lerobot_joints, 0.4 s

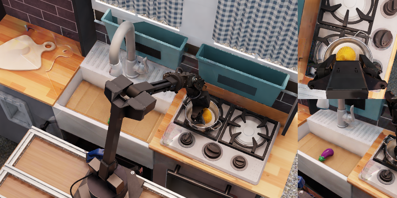R joints -16 17 22 -22 46 75, 308 -132 48, 5 -30 -95, -98 -22 2, 48. Camera -378 -295 1205, 48 23 -84, 43 -90 0
{"j1.pos": -16.2, "j2.pos": 16.6, "j3.pos": 22.2, "j4.pos": -21.7, "j5.pos": 46.0, "j6.pos": 75.5, "grip.pos": 98}

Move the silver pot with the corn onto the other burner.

{"j1.pos": -25.8, "j2.pos": 9.2, "j3.pos": 21.9, "j4.pos": -1.3, "j5.pos": 54.7, "j6.pos": 52.2, "grip.pos": 45}
